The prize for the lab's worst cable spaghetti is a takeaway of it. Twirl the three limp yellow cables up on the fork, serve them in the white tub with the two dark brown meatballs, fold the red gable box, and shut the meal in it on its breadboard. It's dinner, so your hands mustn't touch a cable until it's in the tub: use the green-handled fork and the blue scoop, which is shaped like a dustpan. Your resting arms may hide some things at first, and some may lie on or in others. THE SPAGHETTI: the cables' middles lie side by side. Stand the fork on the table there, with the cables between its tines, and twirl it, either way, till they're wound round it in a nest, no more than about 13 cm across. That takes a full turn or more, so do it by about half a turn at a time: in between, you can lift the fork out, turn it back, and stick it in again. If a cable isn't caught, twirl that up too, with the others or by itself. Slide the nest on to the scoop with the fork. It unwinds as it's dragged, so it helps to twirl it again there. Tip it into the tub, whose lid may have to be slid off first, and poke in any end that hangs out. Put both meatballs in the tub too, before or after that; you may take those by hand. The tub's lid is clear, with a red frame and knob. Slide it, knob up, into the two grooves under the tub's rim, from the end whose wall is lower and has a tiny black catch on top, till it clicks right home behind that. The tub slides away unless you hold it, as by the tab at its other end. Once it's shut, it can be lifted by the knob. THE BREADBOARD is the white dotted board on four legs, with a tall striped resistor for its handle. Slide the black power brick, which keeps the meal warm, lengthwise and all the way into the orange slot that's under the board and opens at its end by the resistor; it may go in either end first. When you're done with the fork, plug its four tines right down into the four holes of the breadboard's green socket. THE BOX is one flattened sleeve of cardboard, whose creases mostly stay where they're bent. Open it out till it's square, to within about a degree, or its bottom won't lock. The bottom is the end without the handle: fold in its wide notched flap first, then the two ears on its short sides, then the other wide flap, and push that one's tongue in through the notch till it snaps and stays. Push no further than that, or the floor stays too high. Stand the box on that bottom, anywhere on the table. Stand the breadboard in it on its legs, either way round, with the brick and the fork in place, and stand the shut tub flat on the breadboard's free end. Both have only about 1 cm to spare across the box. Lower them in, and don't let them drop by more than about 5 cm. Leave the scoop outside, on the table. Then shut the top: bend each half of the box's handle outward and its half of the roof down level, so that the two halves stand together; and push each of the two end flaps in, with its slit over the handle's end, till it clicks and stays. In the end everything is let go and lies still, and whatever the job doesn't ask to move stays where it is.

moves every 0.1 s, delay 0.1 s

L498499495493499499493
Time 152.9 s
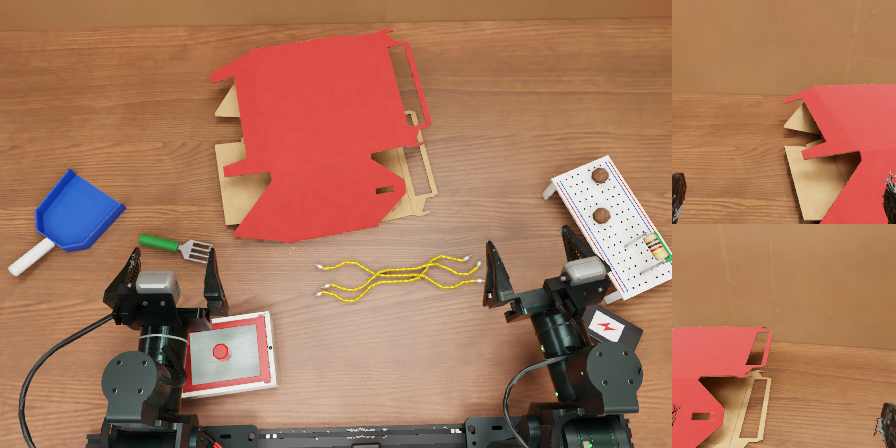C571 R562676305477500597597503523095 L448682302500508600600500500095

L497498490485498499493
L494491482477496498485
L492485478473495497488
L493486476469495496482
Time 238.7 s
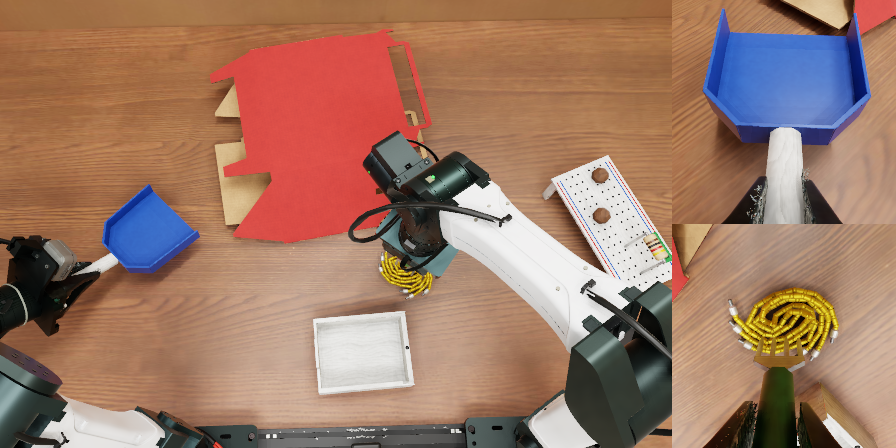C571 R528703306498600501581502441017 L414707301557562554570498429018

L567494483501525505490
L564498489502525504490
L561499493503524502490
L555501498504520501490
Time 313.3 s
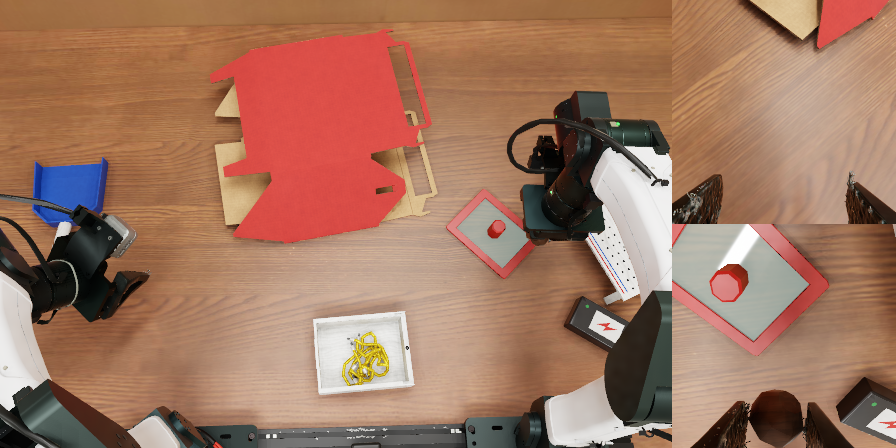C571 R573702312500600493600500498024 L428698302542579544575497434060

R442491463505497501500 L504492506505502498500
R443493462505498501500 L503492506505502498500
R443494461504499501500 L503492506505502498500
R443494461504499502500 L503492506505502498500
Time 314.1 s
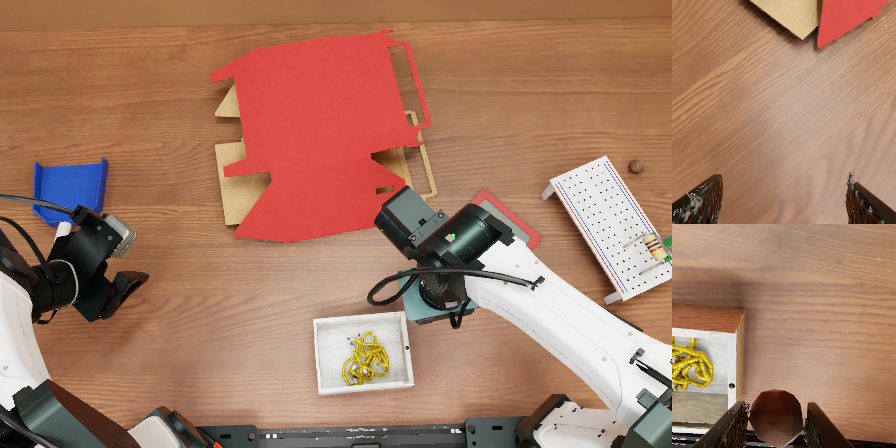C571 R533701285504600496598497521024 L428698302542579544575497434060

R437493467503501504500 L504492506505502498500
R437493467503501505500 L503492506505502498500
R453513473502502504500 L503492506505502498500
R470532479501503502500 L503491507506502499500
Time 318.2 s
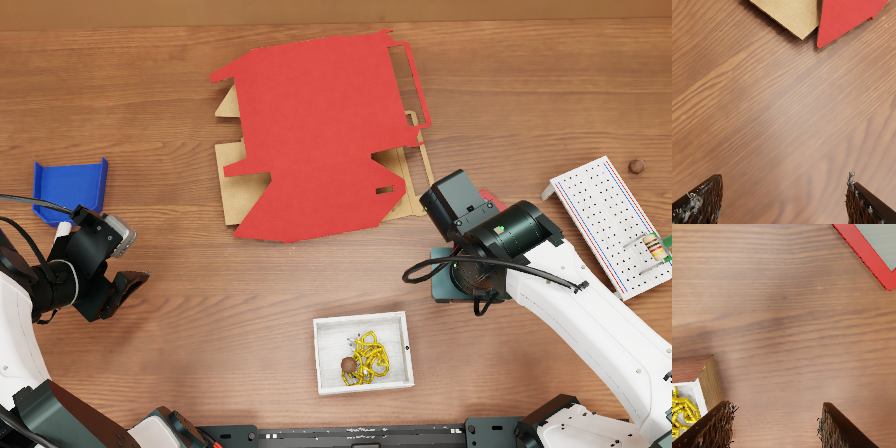C571 R547701296501600507600499498039 L428698302542579544575497434060

R561498544504501499500 L503492507505502499500
R560498544503500500500 L503492506505502498500
R560497545504501500500 L503492506505501498500
R560496545505501500500 L503492506505501499500
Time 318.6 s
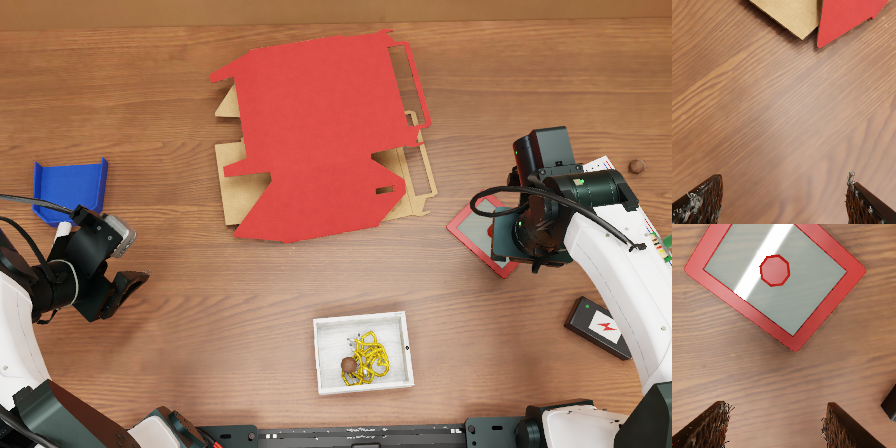C571 R568701310503599510599498487042 L428698302542579544575497434060

R560496545505501500500 L503492506505502498500
R560497545505502501500 L503492506505502498500
R560497545505503501506 L503492506505502498500
R561498545505504501506 L503492506505502499500
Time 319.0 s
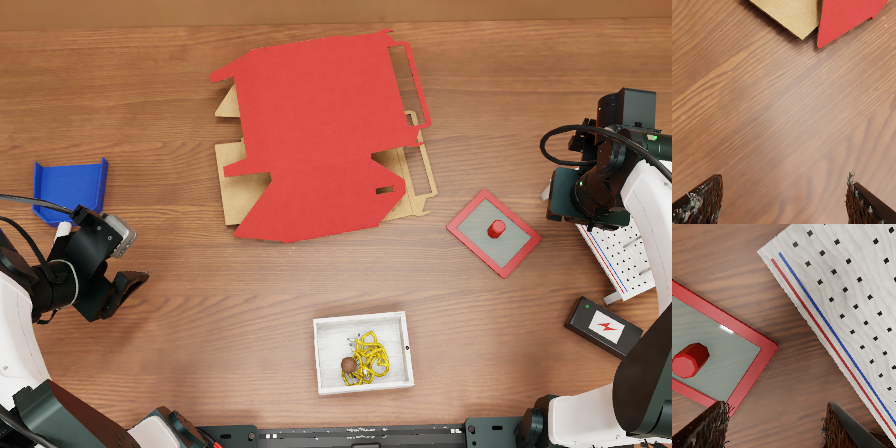C571 R589701324505599514598498478044 L428698302542579544575497434060

R561498544505504501500 L503492507505502499500
R562498544505505501500 L503492507505502499500
R560498542505505501500 L503492506505501498500
R559499539504505502500 L503492506505501498500
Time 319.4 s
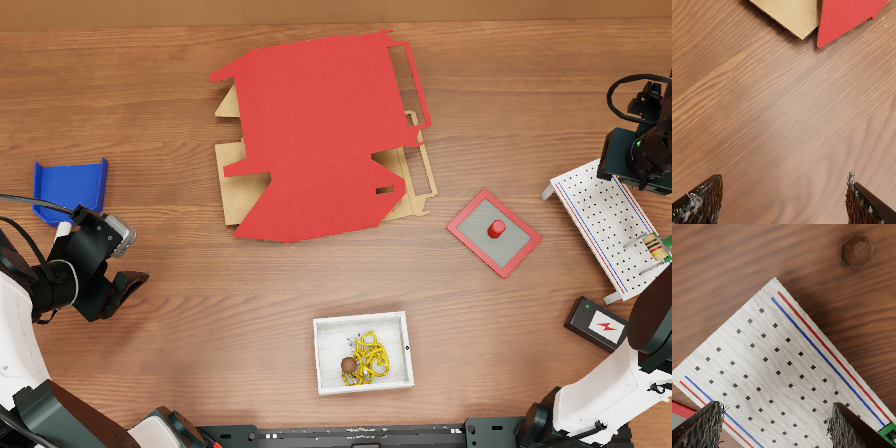C571 R611701339508598519595498469048 L428698302542579544575497434060

R552507534503505502500 L503492506505501498500
R547515531503504502500 L503492506505502498500
R527532516501502503500 L504492505505502498500
R511544503499500504500 L504492506505502498500
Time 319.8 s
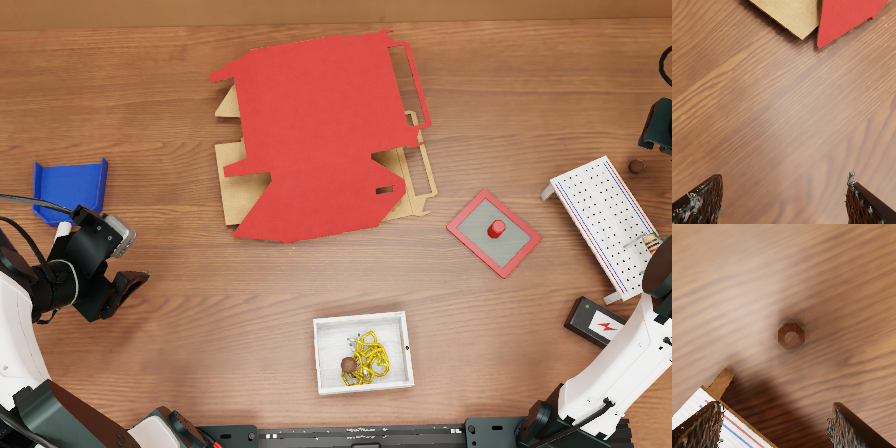C571 R628704351510597521592499462048 L428698302542579544575497434060

R502540498498499504500 L503492506505502498500
R498536494497498504500 L503492506505502498500
R499525495498498504500 L503492507505502499500
R499516495498498503500 L503491507506502499500
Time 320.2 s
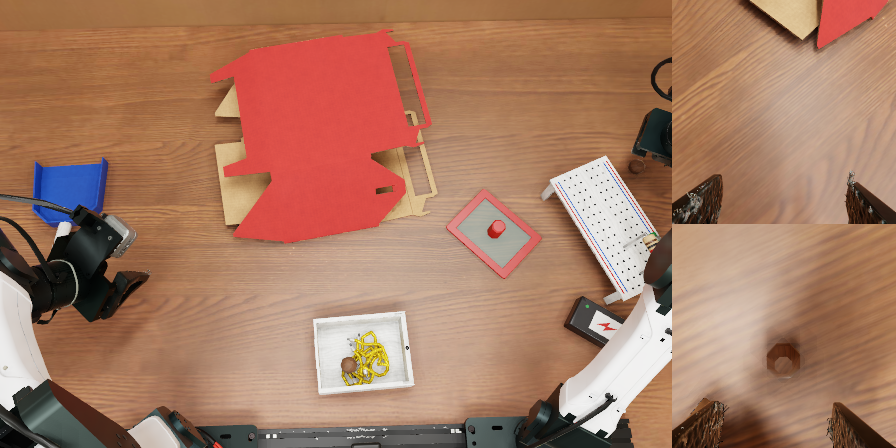C571 R629714352509597521592500461048 L428698302542579544575497434060

R500510499 L503492506505501498500
R500508500499499501500 L503492506505501498500
R500508500 L504492506505502498500
R500508500 L504492506505502498500
R501508499 L504492506505502498500
R501508499 L503492506505501498500
R501508499 L503492506505501498500
R501508499 L504492506505502498500
R501508499 L504492506505502498500
R501508499 L504492506505502498500
R501508499 L503492506505502498500
R501507499 L503492506505501498500
R500505499 L503492506505502498500
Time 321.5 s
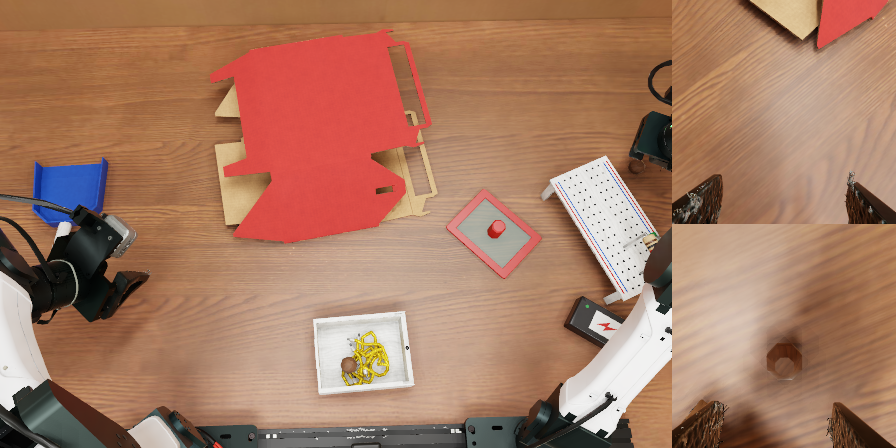C571 R629715352509598520592500461048 L428698302542579544575497434060

R500503500 L504492506505502498500
L503492506505502498500
L503492507505502499500
L503492507505502499500
L503492506505501498500
L503492506505501498500
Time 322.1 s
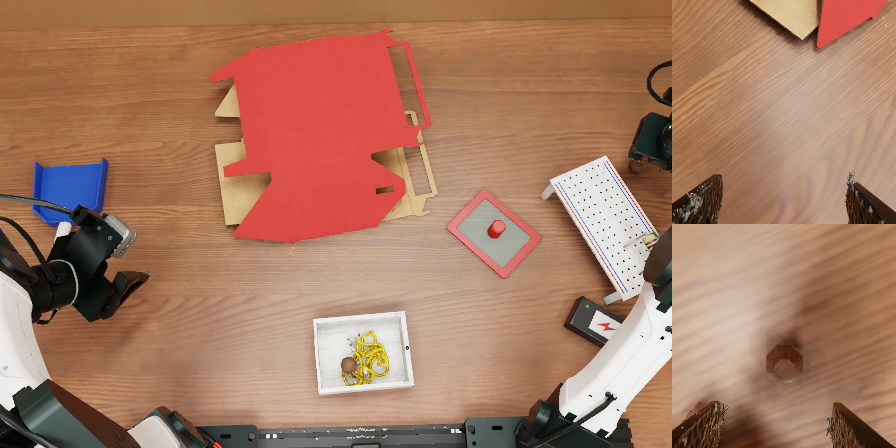C571 R629716352509598520592500462048 L428698302542579544575497434060

L503492506505501498500
L504492506505502498500
L504492506505502498500
L503492506505502498500
R502509500 L503492506505501498500
R506517500 L503492506505502498500
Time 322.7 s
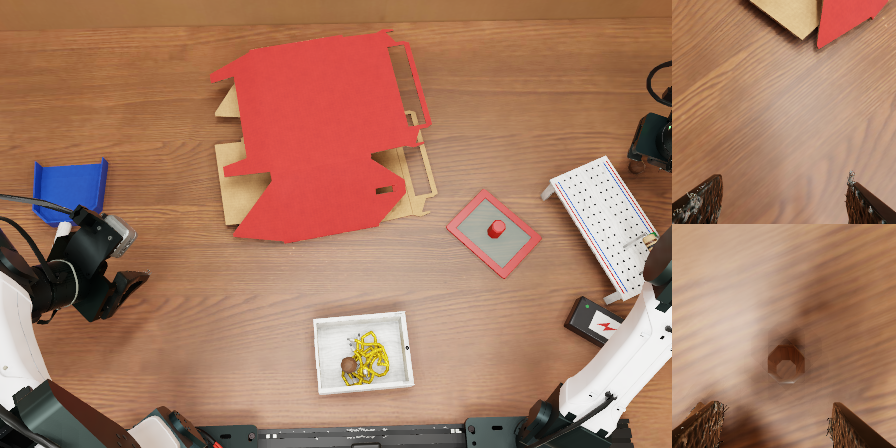C571 R629716352508597521593500462048 L428698302542579544575497434060

R506523499 L504492506505502498500
R506525498 L503492506505502498500
R504521500 L503492506505502498500
R503518501 L503492507505502499500
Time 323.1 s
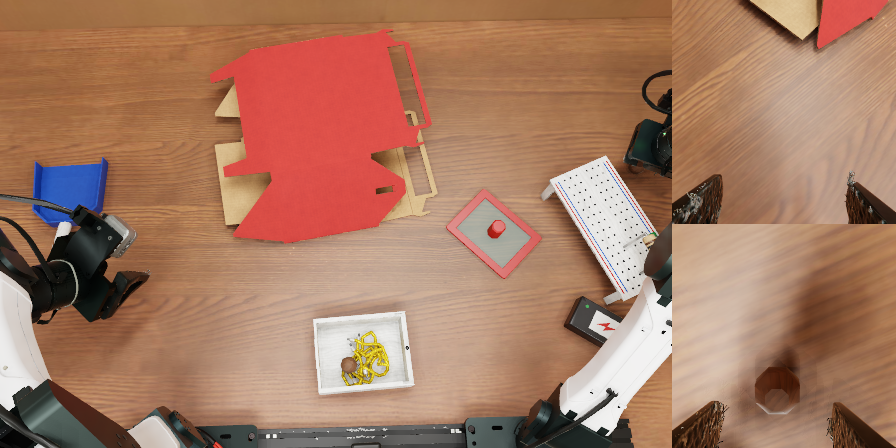C571 R631724353508597521593500462048 L428698302542579544575497434060

R502515501 L503491507506502499500
R501513501 L503492506505501498500
R501508499499500501495 L503492506505501498500
R500504499499500501495 L504492506505502498500
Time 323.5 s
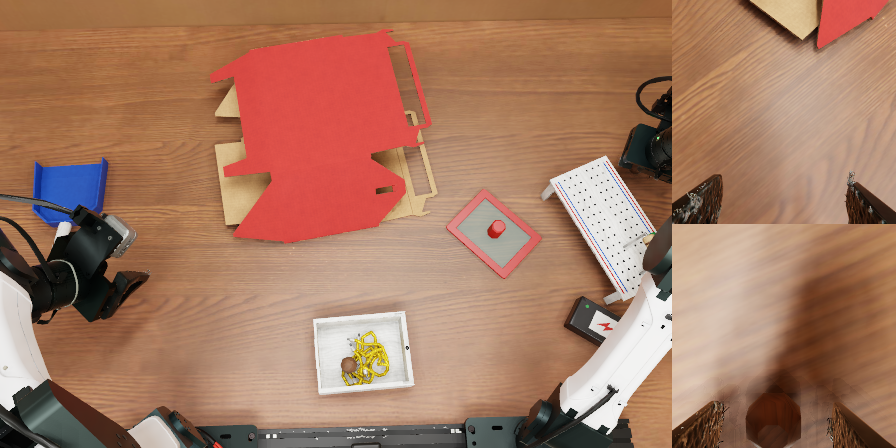C571 R631728354508598521593500463047 L428698302542579544575497434060

R501501499499500501494 L504492506505502498500
R501499499500500500494 L504492506505502498500
R501499500500500500494 L503492506505501498500
R500499500500500500494 L503492506505501498500
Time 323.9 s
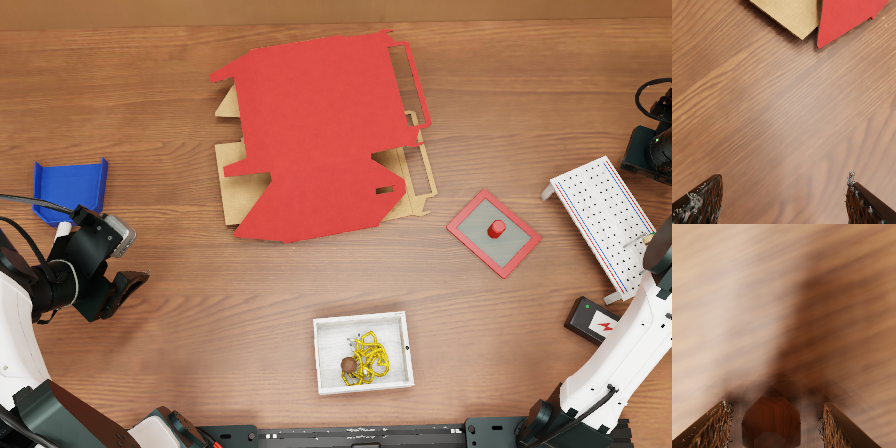C571 R631729354507598520593501463039 L428698302542579544575497434060

R500499500500501500494 L504492506505502498500
R500499500500501500494 L504492506505502498500
R500499500500501500494 L504492506505502498500
R500499500500501500494 L503492506505501498500
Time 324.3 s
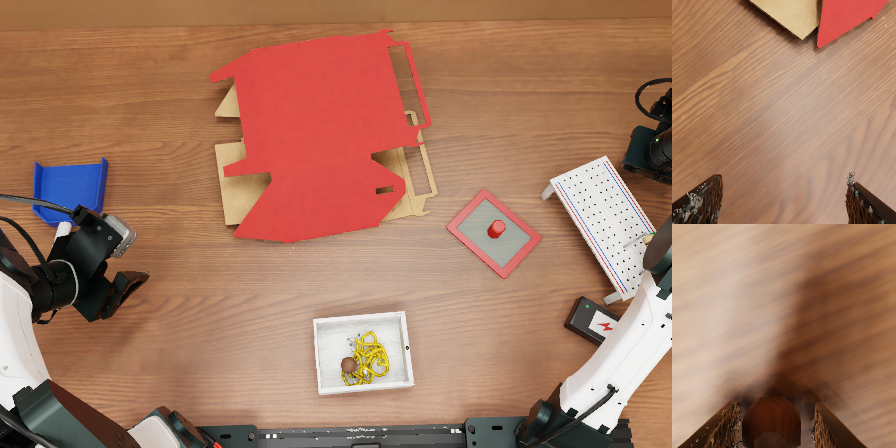C571 R631729354507598520593501463029 L428698302542579544575497434060

R500499500500501500494 L503492506505501498500
R500499500500500500494 L504492506505502498500
R500499500500500500494 L504492506505502498500
R500499500500500500494 L504492506505502498500
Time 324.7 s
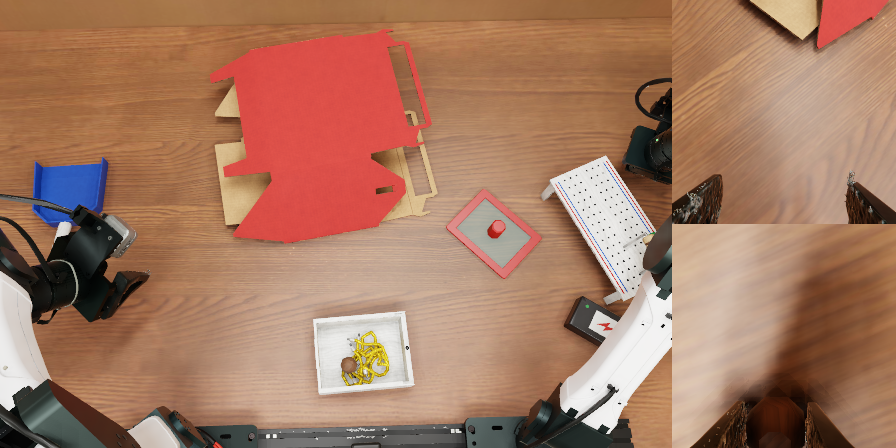C571 R631729354507598520593501463024 L428698302542579544575497434060

R500499500500500500495 L503492506505501498500
R500499500500500500495 L503492506505501498500
R500498501500501500507 L504492506505502498500
R500497502 L504492506505502498500
R500497503 L504492506505502498500
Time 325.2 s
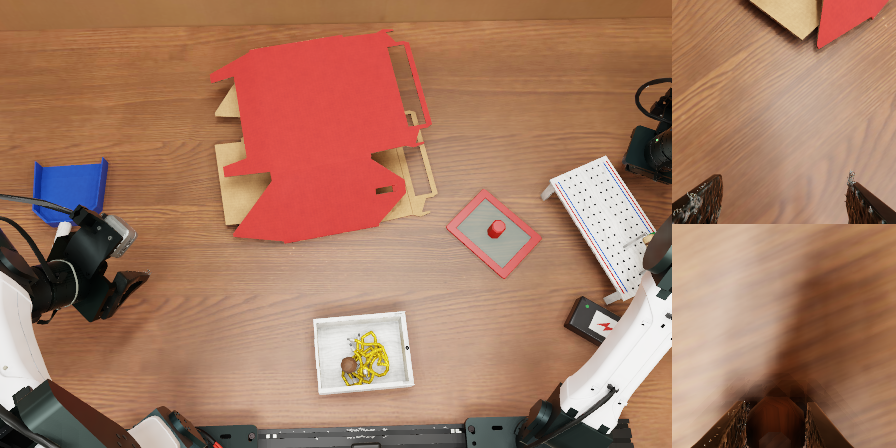C571 R631729354507598520593501463023 L428698302542579544575497434060

R500497503 L503492506505501498500
R500496503 L503492506505501498500
R500497503 L504492506505502498500
R500497503 L504492506505502498500
R500497502 L504492506505502498500
R500497502 L503492506505501498500
R500497502 L503492506505501498500
R500497502 L504492506505502498500
R500497502 L504492506505502498500
R500497502 L504492506505502498500
R501497503 L503492506505501498500
R502497503 L503492506505501498500
R502497502 L504492506505502498500
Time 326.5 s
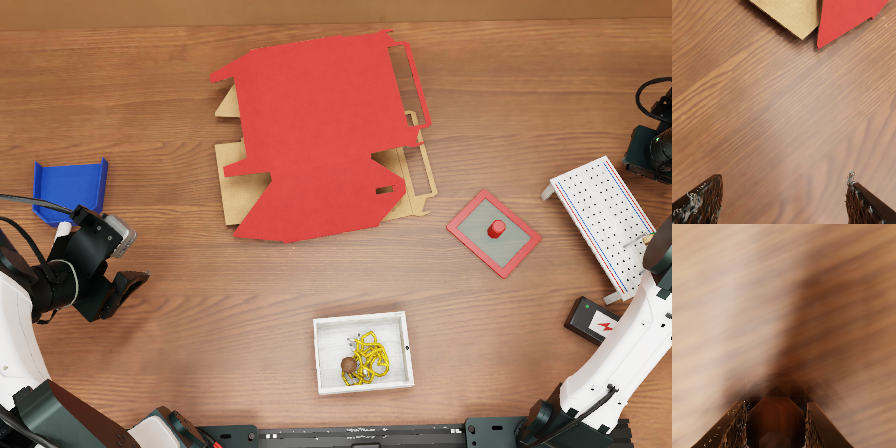C571 R631729354507598520592501462023 L428698302542579544575497434060

R501498501 L504492506505502498500
R501498501 L504492506505502498500
R501499501 L503492506505502498500
R501498501 L503492506505501498500
R501498501 L503492506505502498500
R501498501 L504492506505502498500
R501499501 L503492506505502498500
R501499501 L503492507505502499500
R501499501 L503492507505502499500
R501498501 L503492506505501498500
R503478505503500498500 L503492506505501498500
R505458509505500497500 L503492506505501498500
R505436509505500497500 L504492506505502498500
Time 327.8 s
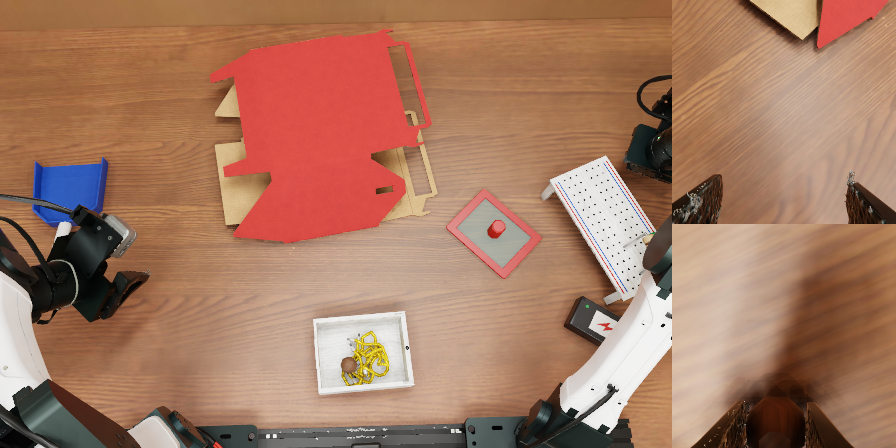C571 R631727354507598519592501462023 L428698302542579544575497434060

R504420507506500496500 L504492506505502498500
R489420498505497496500 L503492506505502498500
R474425488504495496500 L503492506505501498500
R456445479503493496500 L503492506505501498500
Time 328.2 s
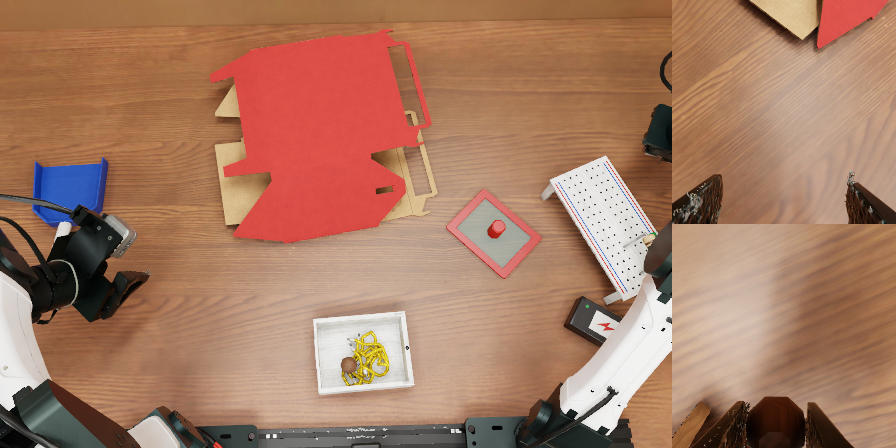C571 R630711352506598517593501462023 L428698302542579544575497434060

R443466473502491496500 L504492506505502498500
R437484465499491498500 L504492506505502498500
R438492462498491498500 L504492506505502498500
R440492461499491498500 L503492506505501498500
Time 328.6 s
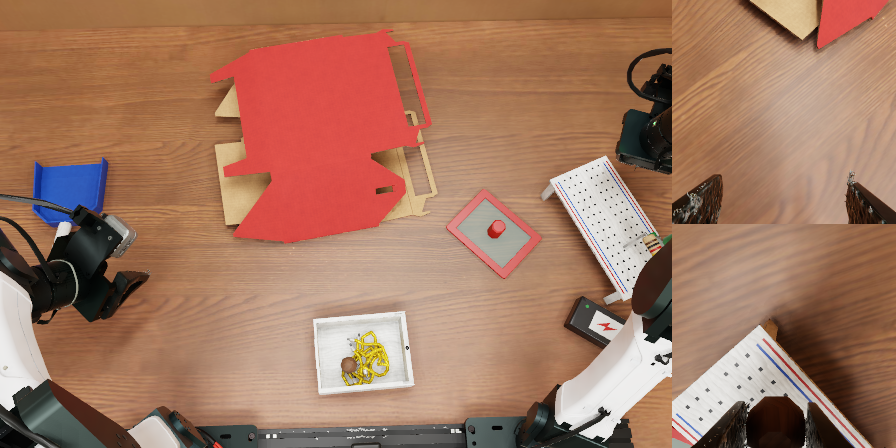C571 R608702341504599516596501473023 L428698302542579544575497434060

R440491461500491497500 L503492506505501498500
R440491462500492497500 L504492506505502498500
R441492461500492498500 L504492506505502498500
R442494461499493498500 L504492506505502498500
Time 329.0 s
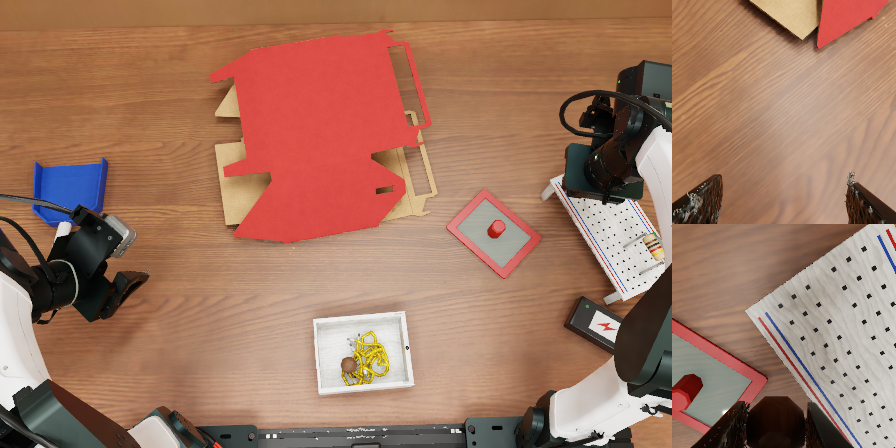C571 R586701329502599513599500486023 L428698302542579544575497434060

R442495460499493498500 L503492506505501498500
R442497458498494499500 L503492506505501498500
R443498457498494499500 L504492506505502498500
R444498457498495499500 L504492506505502498500
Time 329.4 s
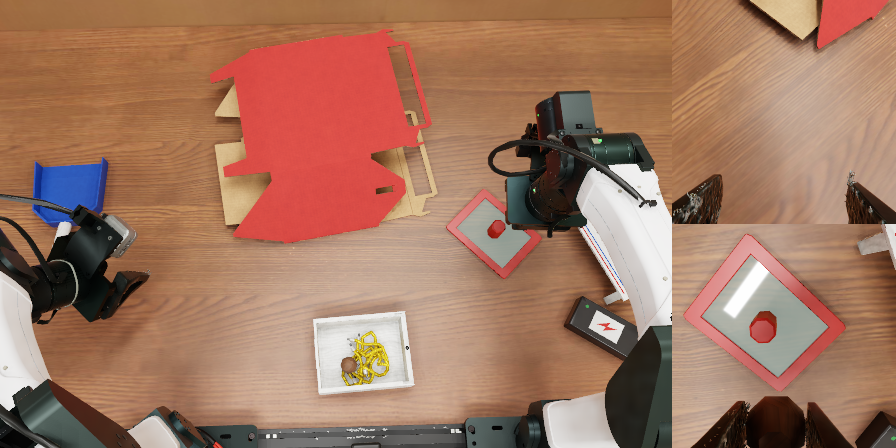C571 R567700318501599511600499497023 L428698302542579544575497434060

R444499458498495499500 L504492506505502498500
R444499458499495499500 L503492506505501498500
R445499459499496499500 L503492506505501498500
R443498460498496500500 L504492506505502498500
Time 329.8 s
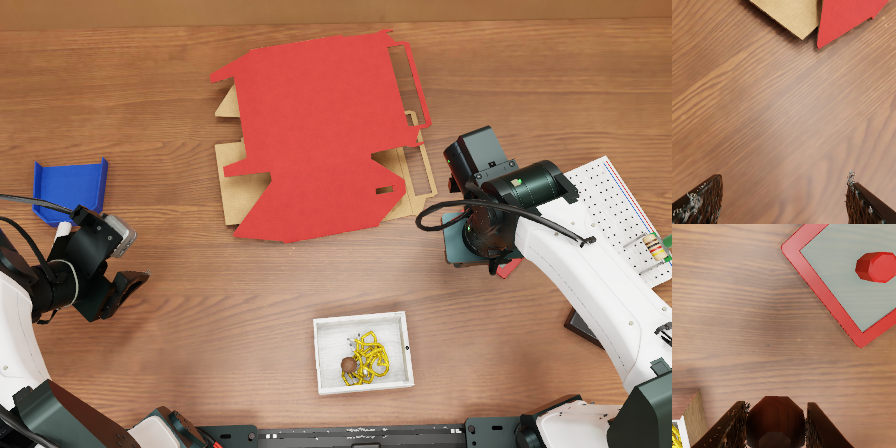C571 R546700305500600507600500509023 L428698302542579544575497434060

R441498463498497501500 L504492506505502498500
R439497464497497501500 L504492506505502498500
R437497464497497502500 L503492506505502498500
R439498463497497502500 L503492506505501498500
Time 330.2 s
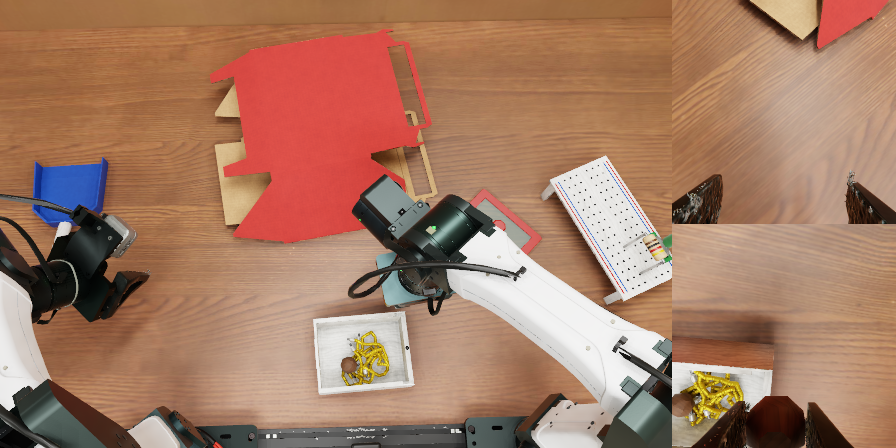C571 R525700292500600503598499520023 L428698302542579544575497434060

R440499462497497502500 L503492506505502498500
R457519469497498500500 L504492506505502498500
R473538475496500499500 L503492506505502498500
R491546486497501498500 L503492506505502498500
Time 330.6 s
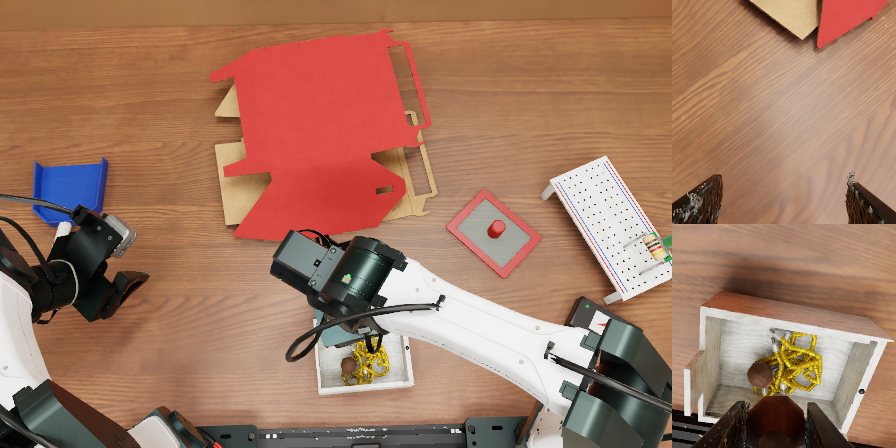C571 R504704280498600500596501527023 L428698302542579544575497434060

R503548489497501497500 L503492507505502499500
R506538492 L503492507506502499500
R506531493 L503492506505501499500
R506525494 L503492506505501498500
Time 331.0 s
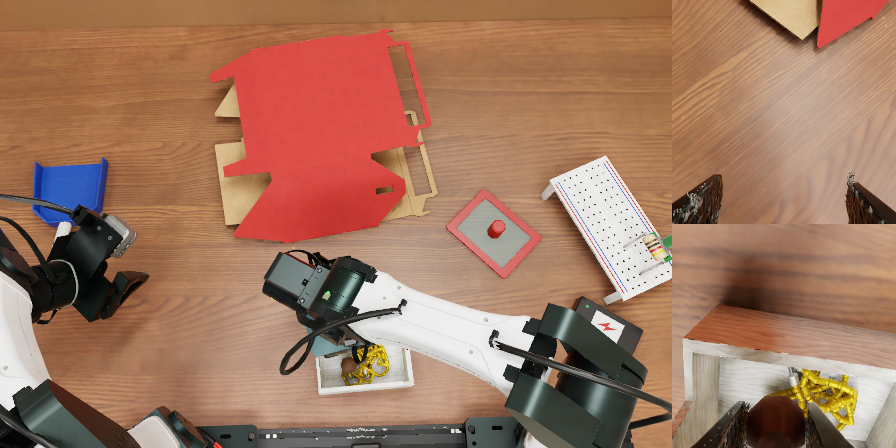C571 R504716279500600498597500526023 L428698302542579544575497434060

R506522494 L503492506505501498500
R506515494 L503492506505502498500
R506509494 L504492506505502498500
R505505497500499499515 L504492506505502498500
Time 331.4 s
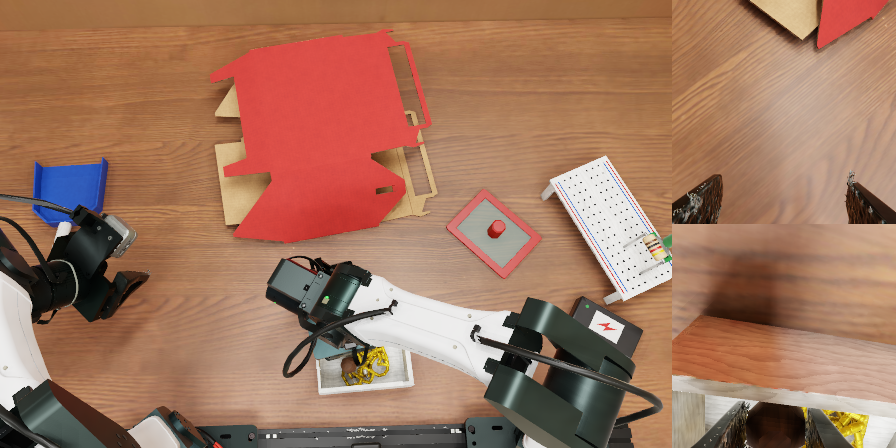C571 R505722279501600498597500526023 L428698302542579544575497434060

R506504499501500499515 L503492506505502498500
R505504499501500499509 L503492506505501498500
R505504498 L503492507505502499500
R505504498 L504492506505502498500
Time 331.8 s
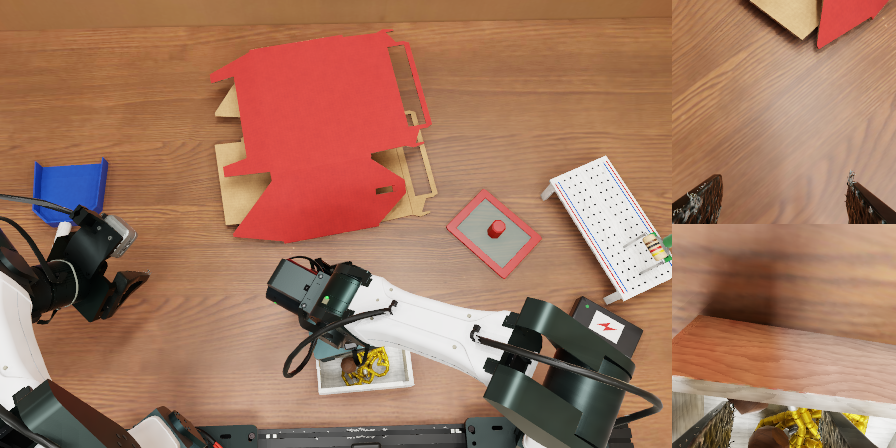C571 R505722279501600498597500525038 L428698302542579544575497434060

R505504498 L503492506505502498500
R505504498 L503492506505501498500
R505504498 L503492506505501498500
R505503499 L504492506505502498500
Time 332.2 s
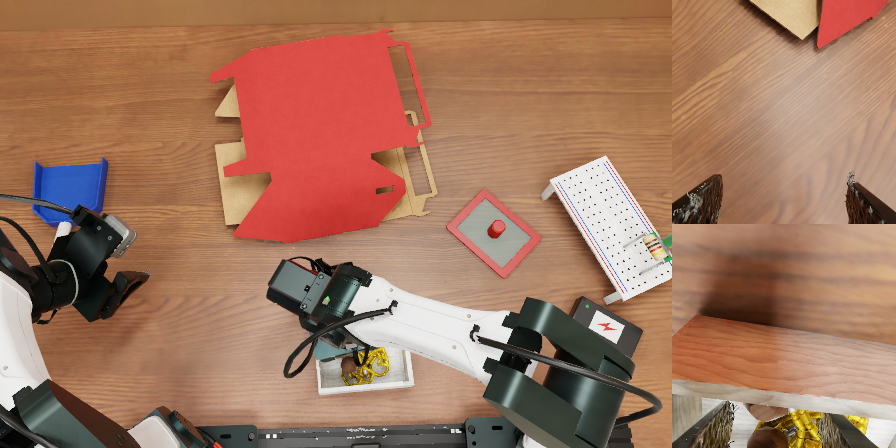C571 R505722278501600498597500525038 L428698302542579544575497434060

R503501500 L504492506505502498500
L504492506505502498500
L503492506505501498500
L503492506505501498500
L504492506505502498500
L504492506505502498500
L504492506505502498500
L503492506505501498500
L503492506505501498500
L504492506505502498500
L504492506505502498500
L504492506505502498500
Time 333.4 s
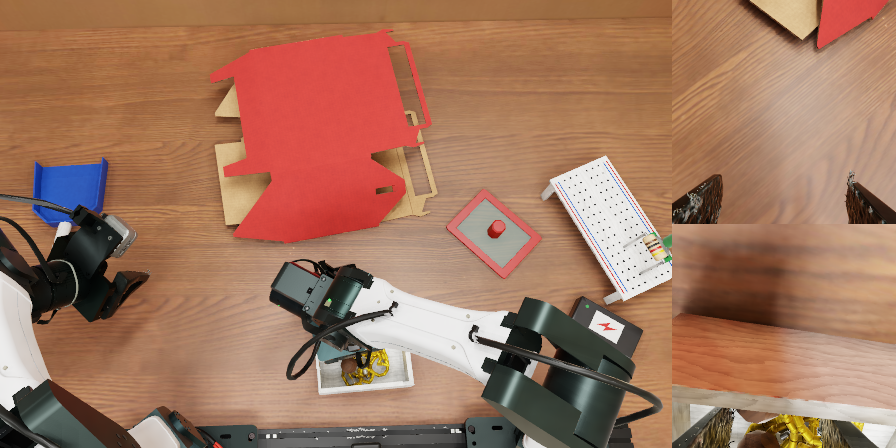C571 R506723278502600498597498525038 L428698302542579544575497434060

L503492506505501498500
L503492506505501498500
L504492506505502498500
L504492506505502498500
L504492506505502498500
R495482502501499503500 L503492506505501498500
R490465504502499505500 L503492506505501498500
